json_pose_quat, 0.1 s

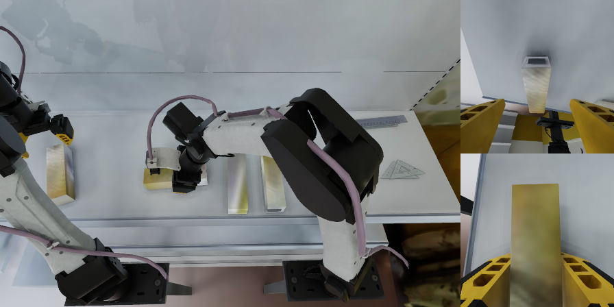R 249 128 16, -5 49 -87, 100 9 -1, 44. L 307 452 85, -22 -8 -97, 35 -94 0, 94. Camera -28 -2 620, 50 -2 -87, -2 -100 1
{"right": {"position": [0.249, 0.128, 0.016], "rotation": [0.192, -0.654, -0.712, -0.171], "gripper": 0.044}, "left": {"position": [0.307, 0.452, 0.085], "rotation": [0.020, 0.977, 0.177, -0.117], "gripper": 0.094}}

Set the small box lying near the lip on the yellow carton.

{"right": {"position": [0.249, 0.121, 0.053], "rotation": [0.184, -0.679, -0.691, -0.169], "gripper": 0.040}, "left": {"position": [0.304, 0.452, 0.075], "rotation": [0.028, 0.975, 0.177, -0.132]}}
